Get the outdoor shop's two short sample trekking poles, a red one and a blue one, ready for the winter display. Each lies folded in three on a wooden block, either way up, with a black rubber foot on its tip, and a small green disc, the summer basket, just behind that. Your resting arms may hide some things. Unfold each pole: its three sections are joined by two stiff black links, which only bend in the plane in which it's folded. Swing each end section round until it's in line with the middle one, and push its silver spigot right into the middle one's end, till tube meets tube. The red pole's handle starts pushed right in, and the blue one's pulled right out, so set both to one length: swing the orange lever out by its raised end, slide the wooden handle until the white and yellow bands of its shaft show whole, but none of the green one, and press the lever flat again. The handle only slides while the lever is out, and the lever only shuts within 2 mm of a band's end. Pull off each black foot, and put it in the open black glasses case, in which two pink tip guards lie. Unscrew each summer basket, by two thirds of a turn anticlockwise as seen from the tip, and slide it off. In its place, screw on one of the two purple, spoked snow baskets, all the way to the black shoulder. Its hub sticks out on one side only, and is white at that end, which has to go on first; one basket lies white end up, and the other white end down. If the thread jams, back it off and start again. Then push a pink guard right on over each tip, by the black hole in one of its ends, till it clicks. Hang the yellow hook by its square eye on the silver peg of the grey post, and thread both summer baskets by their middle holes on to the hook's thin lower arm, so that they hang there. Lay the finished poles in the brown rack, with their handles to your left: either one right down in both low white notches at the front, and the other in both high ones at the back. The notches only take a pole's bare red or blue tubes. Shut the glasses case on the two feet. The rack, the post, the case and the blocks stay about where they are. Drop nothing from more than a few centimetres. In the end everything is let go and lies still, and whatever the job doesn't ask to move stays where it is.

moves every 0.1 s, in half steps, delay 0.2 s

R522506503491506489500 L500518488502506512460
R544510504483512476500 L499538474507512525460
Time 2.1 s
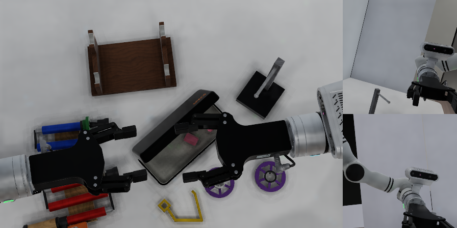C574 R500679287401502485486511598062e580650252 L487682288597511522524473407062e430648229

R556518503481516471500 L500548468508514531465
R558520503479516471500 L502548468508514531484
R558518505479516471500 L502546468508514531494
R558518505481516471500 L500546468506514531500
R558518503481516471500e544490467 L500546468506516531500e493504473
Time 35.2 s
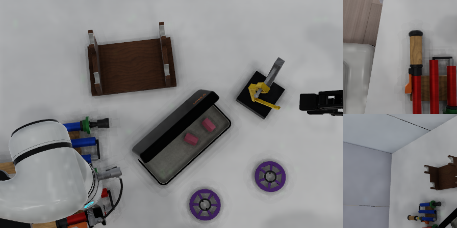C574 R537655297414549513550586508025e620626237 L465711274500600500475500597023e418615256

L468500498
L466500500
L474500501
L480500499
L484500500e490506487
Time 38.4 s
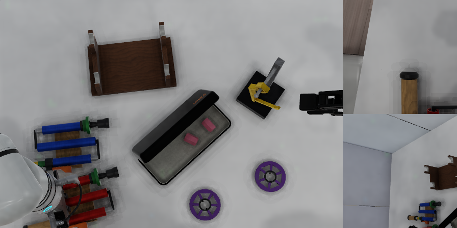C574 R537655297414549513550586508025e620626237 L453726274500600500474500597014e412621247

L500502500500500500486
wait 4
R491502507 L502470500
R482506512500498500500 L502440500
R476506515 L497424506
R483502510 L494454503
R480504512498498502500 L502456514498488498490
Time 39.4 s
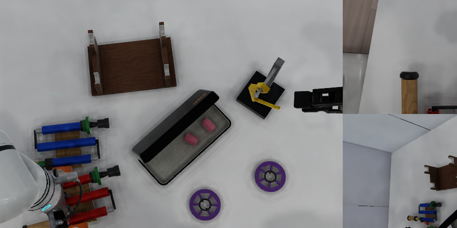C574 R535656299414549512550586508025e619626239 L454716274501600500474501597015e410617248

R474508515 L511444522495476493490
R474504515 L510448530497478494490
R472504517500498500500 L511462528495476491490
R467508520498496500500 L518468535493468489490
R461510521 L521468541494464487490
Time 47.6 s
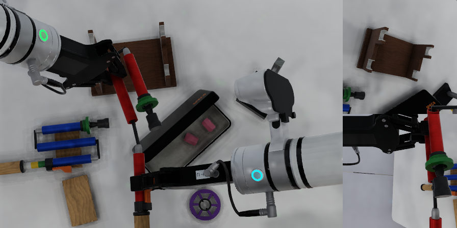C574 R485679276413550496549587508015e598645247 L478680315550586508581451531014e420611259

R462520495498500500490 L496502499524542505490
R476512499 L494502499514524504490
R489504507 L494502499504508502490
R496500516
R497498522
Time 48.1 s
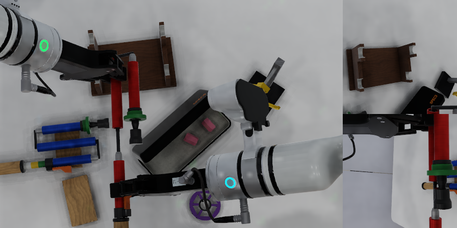C574 R479682275413550496550587508015e593648248 L479680315550586508587450500014e420611259

R499498524
R499498522 L499502496
R499498522 L501502496
R499498522 L501500496
R501498522 L501500496
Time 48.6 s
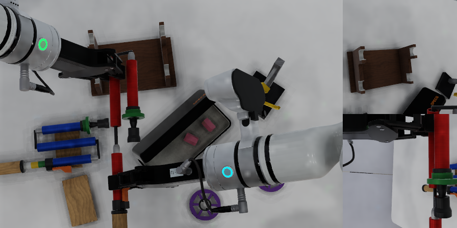C574 R478682278414550495549587508015e592647250 L478680315549587509587451500015e420611259

R502498518
R500498514
R500500512
R501500510
R501500510
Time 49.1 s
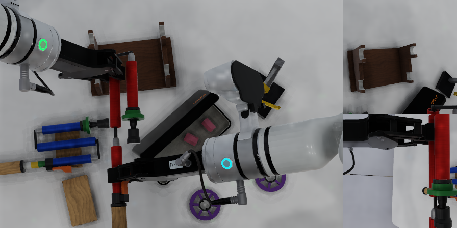C574 R478682280413550494549587508015e591647252 L478680315549587508587451500015e420611259

R501500510
R501500510
R501500508
R501500506
hold
hold
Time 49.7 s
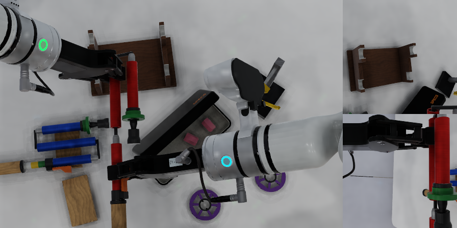C574 R478682281413550495549587508015e591647252 L478680315549587508587451500015e420611259

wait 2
R501500504
R501500508
R500500514
R500500516
R500500514
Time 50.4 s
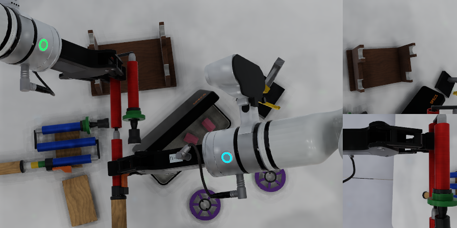C574 R478682282413550496549587508015e591646253 L478680315549587508587450500015e420611259

R499500510
R499500508500500500490
R499500506
R501500508
R500500512
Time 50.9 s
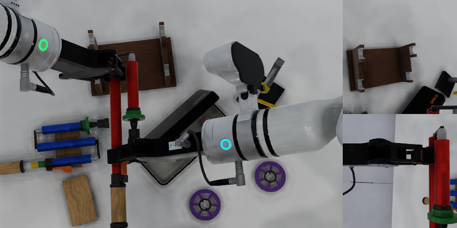C574 R478682286413550496549587508015e590646255 L478680315549587508587451500014e420611259

R499498510
R499498508 L501502496
R501498506 L501502494
R501498506 L501502494
R501498506 L501502494
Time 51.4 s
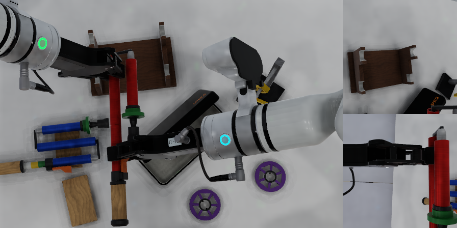C574 R477682287413550495549587509015e589645256 L478680316549587509587451500015e420611259

R499498506 L501502494
R499498506 L501502494
R501498506 L501502494
R501498506 L501502494
R501498506 L501502494
R499498506 L501502494
R499498506 L501502494
R501498506 L501502494
R500500502 L501502494
R500502498 L501502494
R500502500500502500514 L501502494
R500502500500502500505 L501502494
L501502494
R498500486 L505496509
R498500484 L505496507
R498500484 L503496504
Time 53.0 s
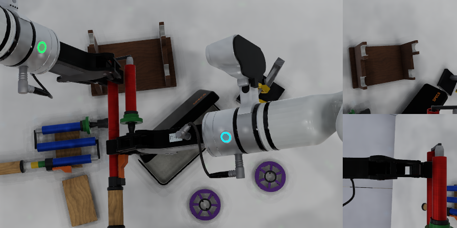C574 R478682289413550498549586509020e589646256 L478681314549587507587451500015e420611259

R498500486 L502498502
R503496488
R507494491
R511494493502502502500
R511494495
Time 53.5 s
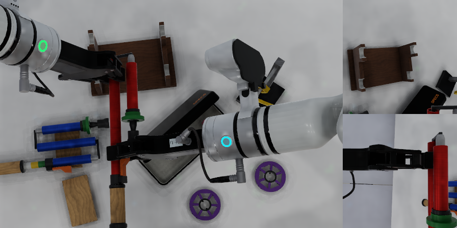C574 R478681287413550497549587508020e590646255 L478680315549587508587451500015e420611259

R512496498
R512494498
R506496499500502500488
R502498498500502500488
R500500500502500500492
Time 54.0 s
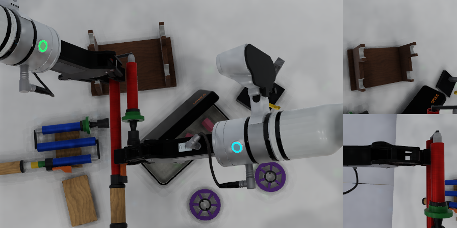C574 R481680286413549498549587508017e592646253 L478680315549587508587451500015e420611259

hold
hold
hold
hold
hold
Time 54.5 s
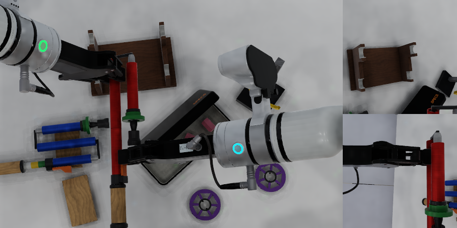C574 R481680286413549499549587509010e593646252 L478680315549587508587451500014e420611259

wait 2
R522488503 L500500500490484499490
R543474508 L500500500480466496490
R555468515 L502498502478462495490
R554470517 L502498502478462495490
R533482510 L502500500488478498490
R527486509 L502502500490482499490
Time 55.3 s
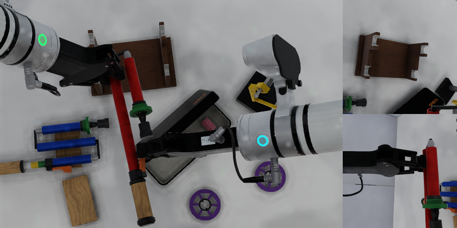C574 R488675288413549499548587509010e598643252 L478680315550587508583450526014e420611259

R530484514 L500502500488476498490
R530482516 L500502502488476498490
R517490508 L498500502494488499490
R513490510 L498500502494490499490
R515490510 L496502501492488499490
